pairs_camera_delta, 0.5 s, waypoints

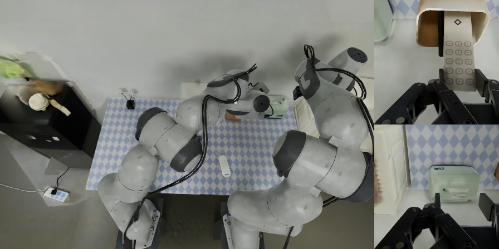R 558 -128 1007, -2 30 95, -100 -5 0, 57. L 294 -164 1128, 2 -24 97, -100 -5 0, 44. Camera 1136, 1 -48 -88

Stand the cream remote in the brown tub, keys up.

R: position x=+0 y=+0 z=+0 grip=-1 | L: position x=+3 y=+28 z=+59 rotation rx=+0.0 ry=+0.8 rz=+0.3 grip=-40
